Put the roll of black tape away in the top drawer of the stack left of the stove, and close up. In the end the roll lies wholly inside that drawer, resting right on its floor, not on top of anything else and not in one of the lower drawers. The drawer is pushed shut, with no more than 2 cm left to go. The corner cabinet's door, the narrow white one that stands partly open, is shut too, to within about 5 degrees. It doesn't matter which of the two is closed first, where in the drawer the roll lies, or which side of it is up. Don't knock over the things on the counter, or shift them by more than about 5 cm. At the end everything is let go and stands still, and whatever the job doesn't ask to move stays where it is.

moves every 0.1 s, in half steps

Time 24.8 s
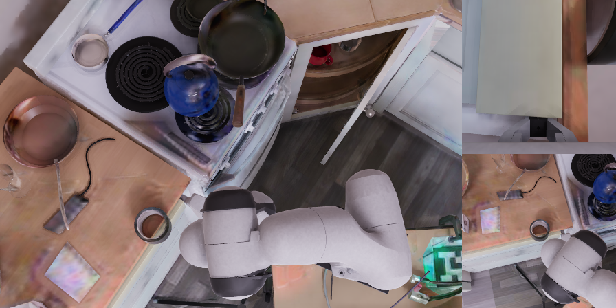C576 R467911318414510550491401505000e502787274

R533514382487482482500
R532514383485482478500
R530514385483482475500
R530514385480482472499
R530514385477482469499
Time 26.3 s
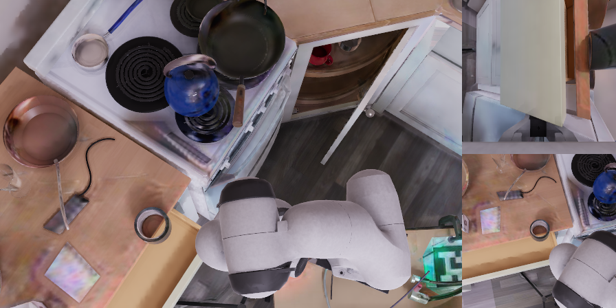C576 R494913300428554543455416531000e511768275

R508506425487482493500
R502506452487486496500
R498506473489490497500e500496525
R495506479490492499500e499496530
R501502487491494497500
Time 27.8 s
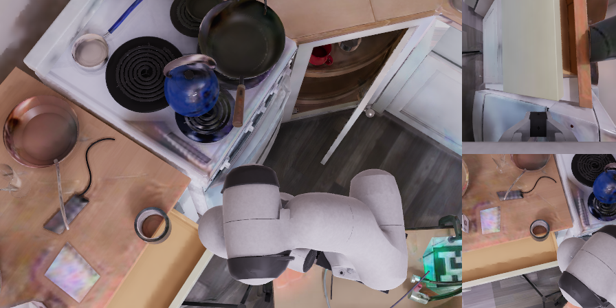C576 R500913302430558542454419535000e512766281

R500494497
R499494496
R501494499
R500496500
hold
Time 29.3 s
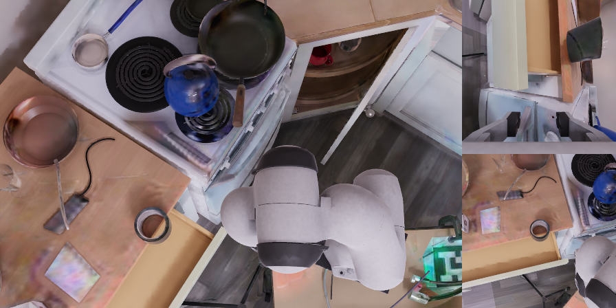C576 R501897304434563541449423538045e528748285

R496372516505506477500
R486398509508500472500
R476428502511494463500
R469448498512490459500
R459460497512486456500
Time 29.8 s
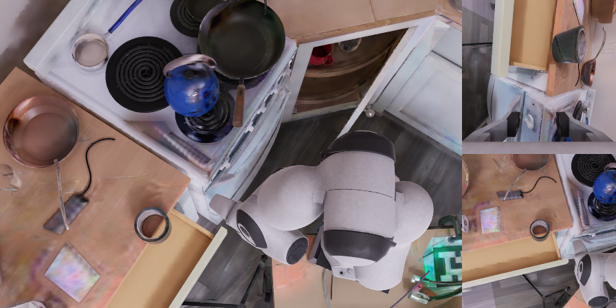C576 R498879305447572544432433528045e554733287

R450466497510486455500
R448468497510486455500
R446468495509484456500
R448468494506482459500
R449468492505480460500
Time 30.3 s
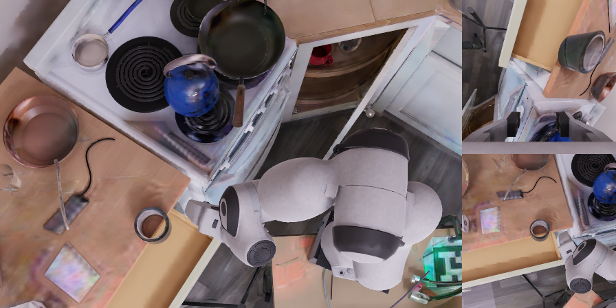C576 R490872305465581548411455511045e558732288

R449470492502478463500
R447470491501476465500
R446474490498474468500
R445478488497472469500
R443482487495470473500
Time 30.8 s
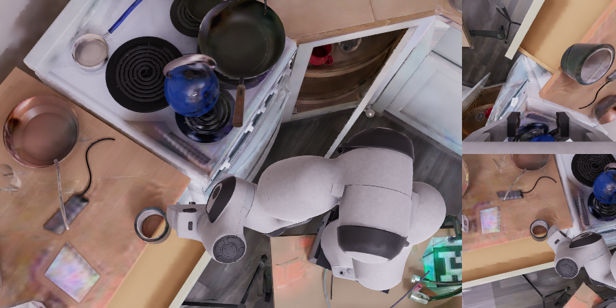C576 R483867306478586546403479493045e560732288

R442486486494468475500
R440490484490466476500
R440494484487466476500
R439500483485464478500
R437506484484462479500
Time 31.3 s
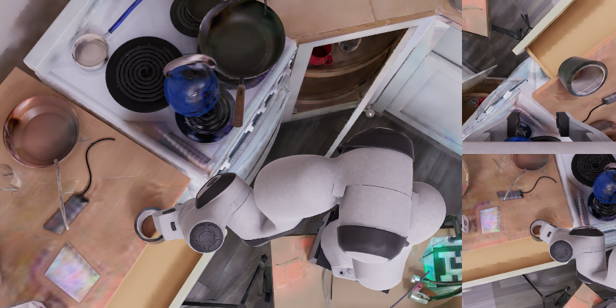C576 R475863306483591538405495469045e559732288

R435514484480462481500
R432520487477460481500
R430524489476460482500
R429526490477460483500
R429526490477460483500
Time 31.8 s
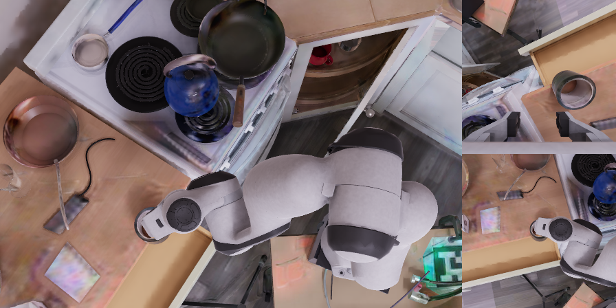C576 R468862305488597522418503443045e555733288

R429524487477460483500
R433524489478462485500
R438522490481468485500
R445520488483474486500
R453520488487484490500
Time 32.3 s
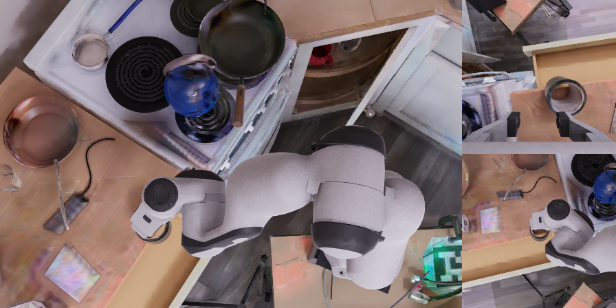C576 R461863305494599509435503424045e549735290

R457520487487488493500
R459520485487488493500
R460518484486486492500
R457518484484486490500
R459518485486490492500
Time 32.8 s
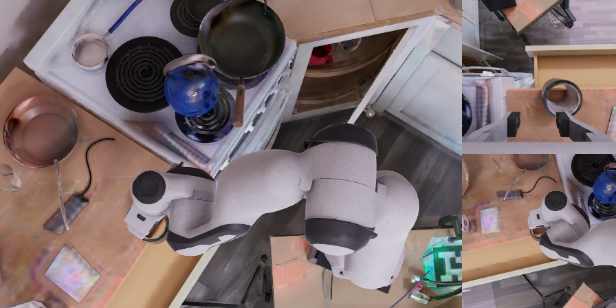C576 R457863305498600504445503417045e547737291

R463518487489496495500
R467520485491500497500
R474518484491502497500
R476518482493504499500
R477516483493504499500
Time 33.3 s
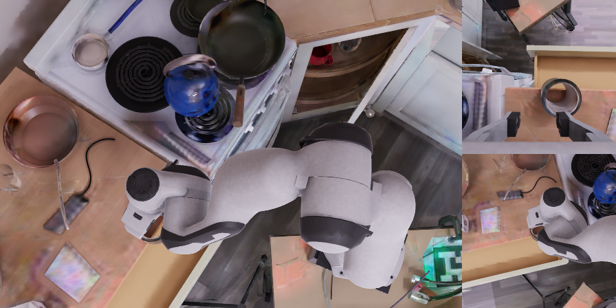C576 R456864305500600503447502415045e545738292

R477516483493504499500
R480514486493504499500
R484512490
R490508496
R499502499
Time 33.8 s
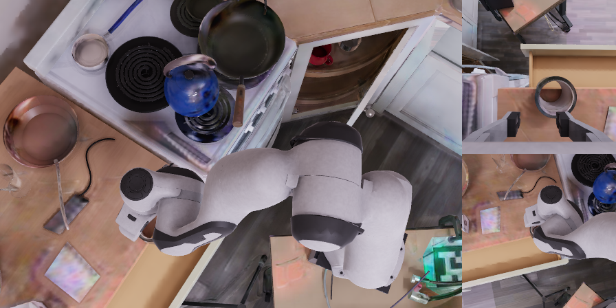C576 R453866304500600499446500416045e541739293

hold
R504494499
R504494499
R504494499
R504494499
R504494499
R504494499
R504494499
R504494499
R506496500
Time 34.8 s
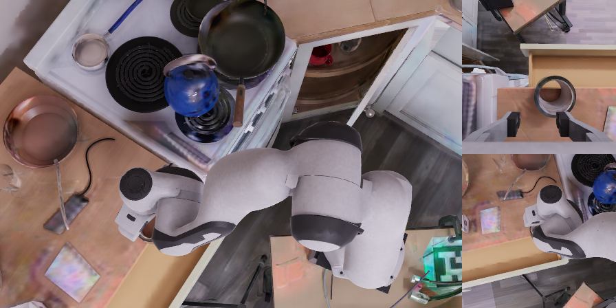C576 R453866304500600499446500416045e541739293

R506498500
R506500500
R506502500
R503502500
hold
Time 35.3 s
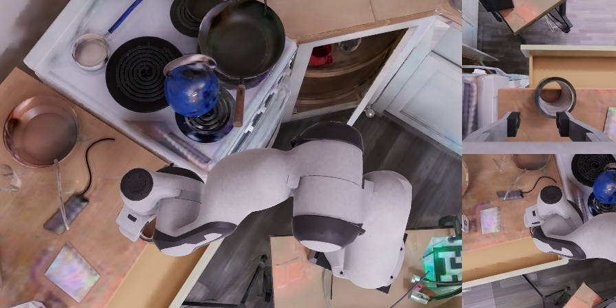C576 R453865303501600499446500416045e542739293

hold
R501518501
R506536500
R507560501
R504578501
R499572504
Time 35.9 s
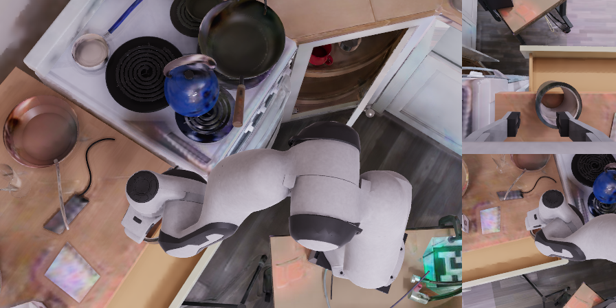C576 R456871303501600499446499416045e540740293

R492574506
R489566509
R486562509
R485548510
R483544509
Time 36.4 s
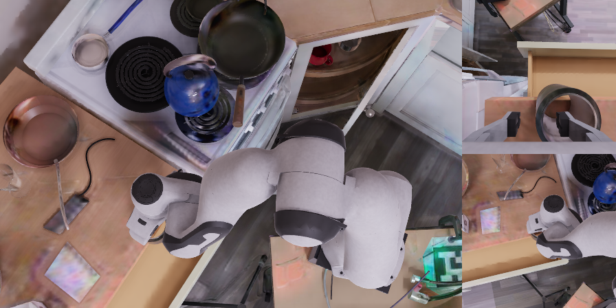C576 R457879302501600498446499416045e535744295

R480540509
R480538509
R480540509
R479540507
R478542509
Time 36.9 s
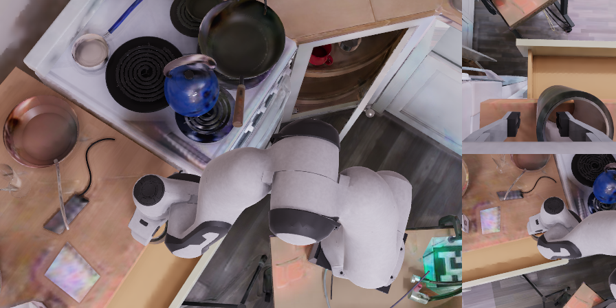C576 R458883302501600498446499416045e533745296

R478538509
R478532509
R479528507
R479524507
R479522507
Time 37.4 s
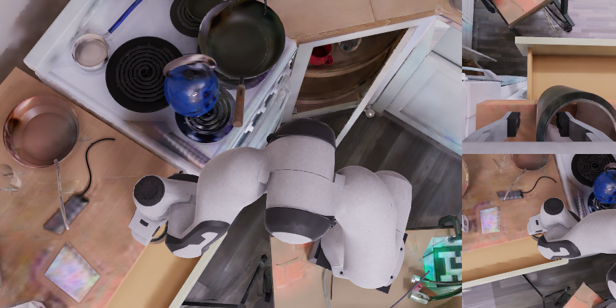C576 R457884302501600498446499416045e531747297

R479520507
R479520507
R480520506
R487516504
R493510502
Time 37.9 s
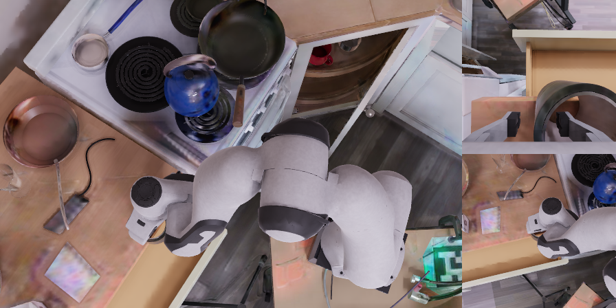C576 R455887303500600499446500416045e529749298

hold
R500496500
R501492499
R503492500
R504492499
R504494499
R504494499
R504494499
R504494499
R504494499
R506494500
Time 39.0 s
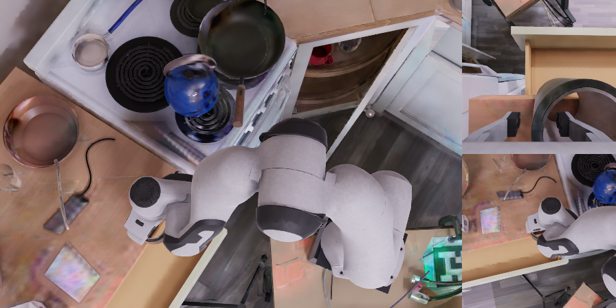C576 R454887304500600500446500416045e528749298

R507496498
R507498498
R507500498
R504500499
hold
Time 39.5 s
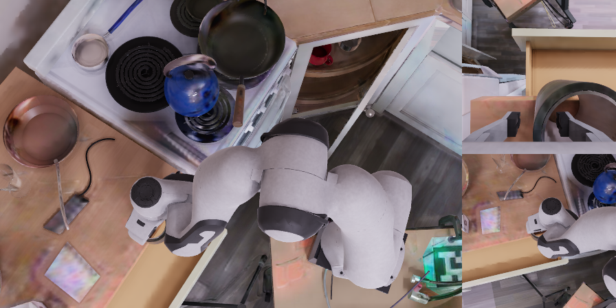C576 R455887303500600500446500416045e529749298

hold
hold
hold
R500500500500500500460
R500500500500500500460
R500500500500500500472
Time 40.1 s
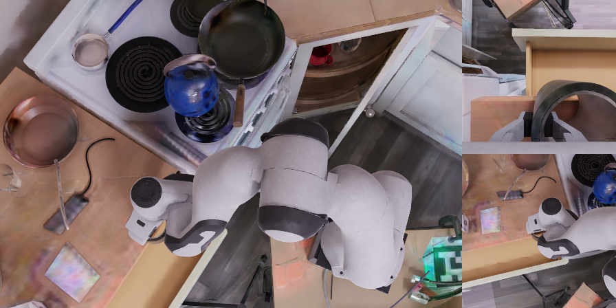C576 R455887303500600500446500416012e529748297

R500500500500500500488
R499500501500500500488
R499500501500500500488
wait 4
R501480499
R503458497
R511440477
R519428460
R530444434
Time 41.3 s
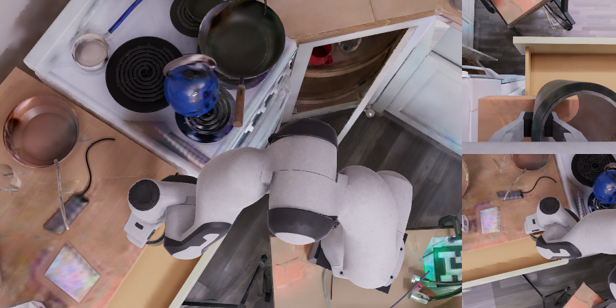C576 R455880300501600500446500416012e533745296

R537464419
R539484413
R538502412
R532514412
R523514433
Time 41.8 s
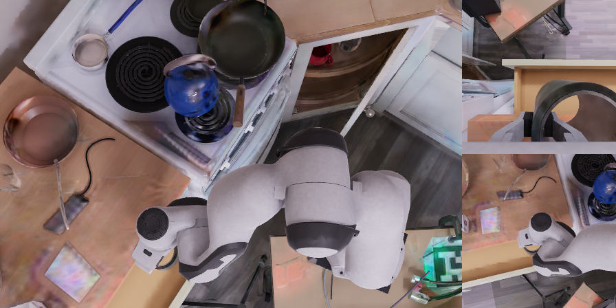C576 R462878284502600500446501416012e537742291

R512540456
R505564477
R498588490
R494610497e412566496
R490598499e421560493
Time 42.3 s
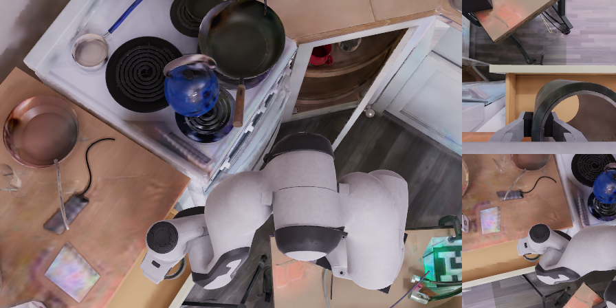C576 R466888279501600500446501416012e532745290

R484600499
R479596496
R476582499
R477578500
R477572500
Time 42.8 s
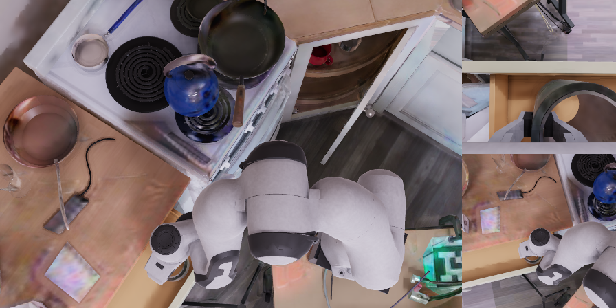C576 R466901279502600500446501416012e521754288

R479564502
R479558502
R479550502
R480544503
R480536503
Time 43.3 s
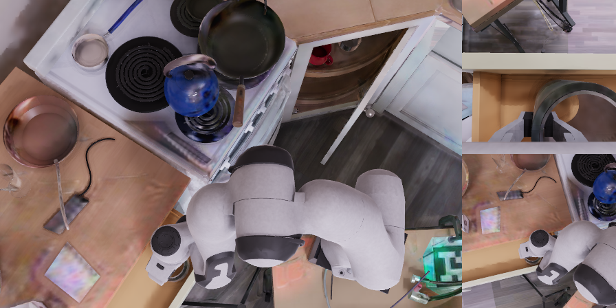C576 R466908279502600499445501416012e516760288

R483534503
R483534503
R483530503
R483532503
R483532503
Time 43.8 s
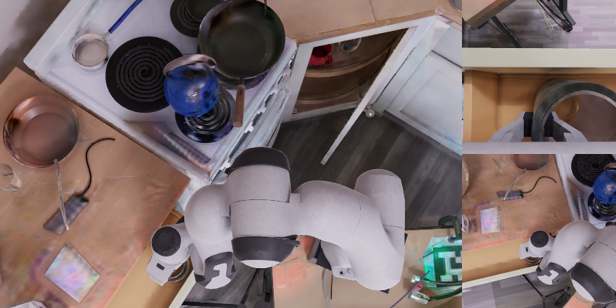C576 R465911279502600499445501416012e515762288

R483530503
R483526503
R483522503
R483520503
R485518505
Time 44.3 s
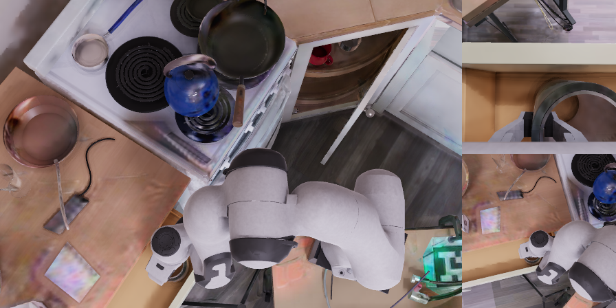C576 R465912279501600499445500416012e514763287

R487518502
R492514500
R496508499
hold
hold
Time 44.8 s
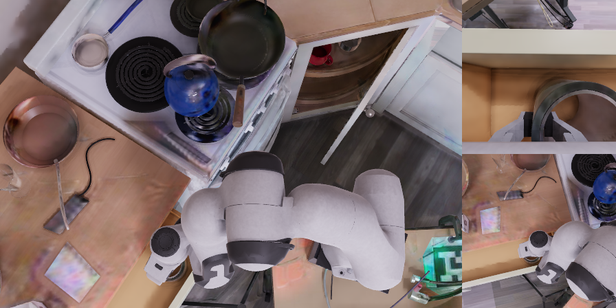C576 R463914279500600500446500416012e512765287

R503504500500500500540
R503504500500500500540
R503504500500500500540
R501500501500500500538
R501498501500500500520
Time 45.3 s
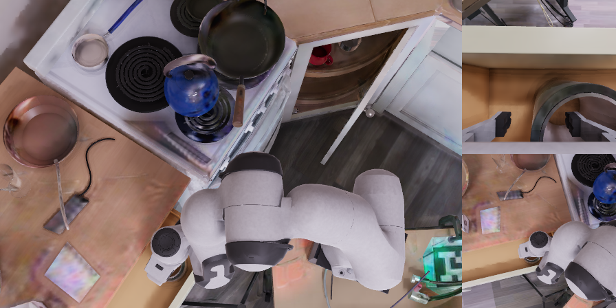C576 R463915279500600500446500416074e512765286

R500496503500500500509
R500496500
R500496500
R500496500
R501496501
R501496501
R501476501
R501456501
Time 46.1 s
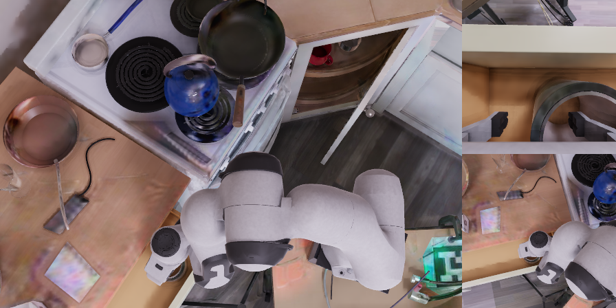C576 R463914279499600500446500416076e513765286

R503426500
R508400500
R534404477504500504500
R556416457507500510500
R578446436512500514500
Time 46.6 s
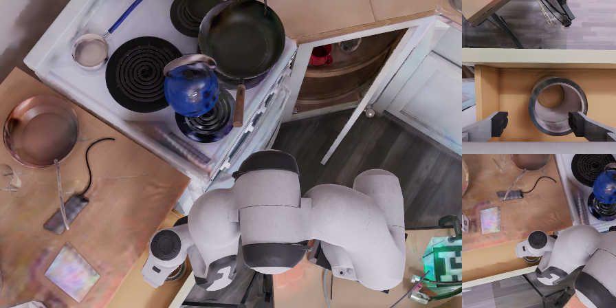C576 R463902276495600502446499416076e520756282

R586470422514500517500
R585484421515500520500
R581492425515500520500
R576494429515500522500
R567498439513502521500
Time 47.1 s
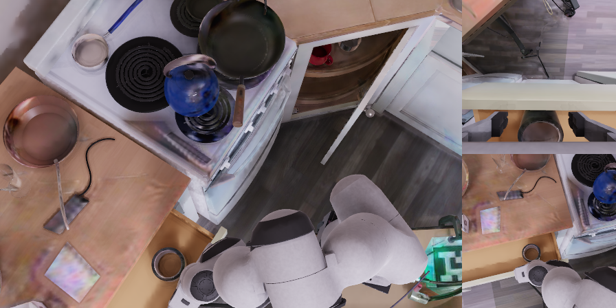C576 R476899260481598511447500415076e529754255

R553530457515502522500
R540558472517504525500
R520586497519504524500
R505600515520502522500
R491600524519502521500
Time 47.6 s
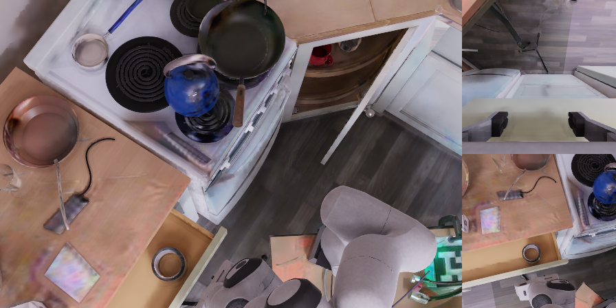C576 R484908253469593519446499416076e538767230

R481576526514502517500
R481564520510502515500
R483552514507502513500
R487544510506502511500
R493540507506504508500e516568463
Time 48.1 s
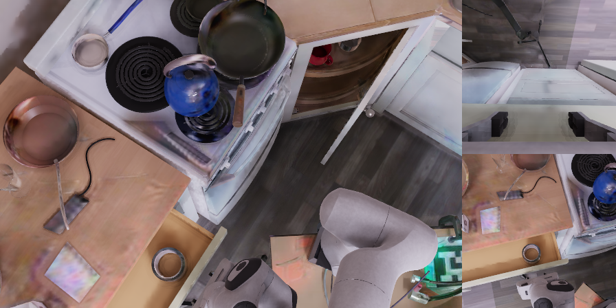C576 R482918255463590523447500415076e538783219

R494536506506504508500e518562467
R496532507506502508500
R493528510506500508500
R492526511506500508500
R489524514504502510500
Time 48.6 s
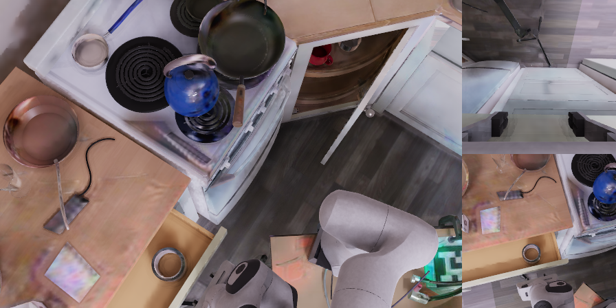C576 R482923254461589525447500415076e540790215

R490520513504502510500
R492514511504502507500
R493510510503502506500
R493506510503504506500
R493504510503504506500
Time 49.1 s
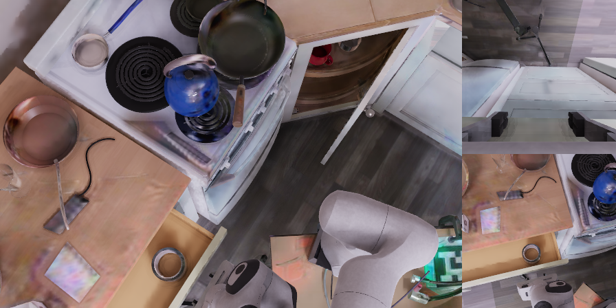C576 R481925255460588526447500415076e541793214

R495504511503504506500
R497504509
R499504507
R500504503
hold
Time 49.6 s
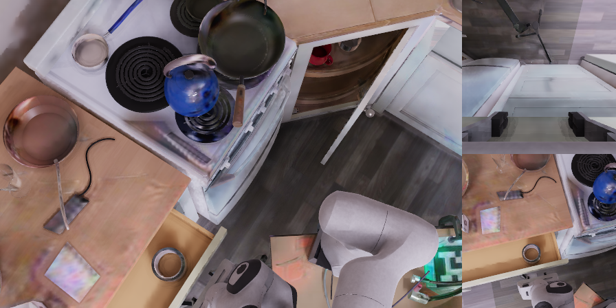C576 R481925256458587528445500416076e542795213

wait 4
R494498503
R487498507
R483498512
R478498515
R475500517
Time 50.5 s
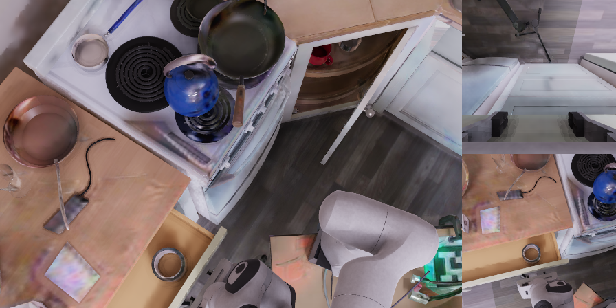C576 R479925257458586528445500416076e541795214

R473500519
R473502519500498500500
R473502519
R469502520
R464502523
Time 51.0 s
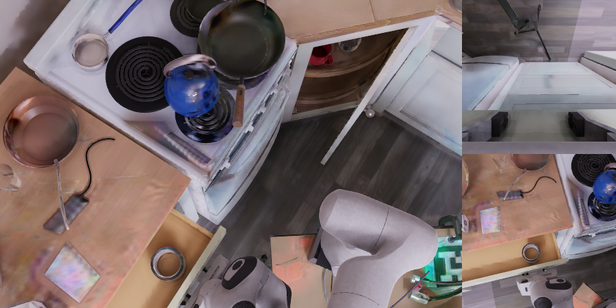C576 R476925259457586528445499416076e538796215

R454502531503498500500
R447502535
R437502542
R430502547503498503500
R425502550
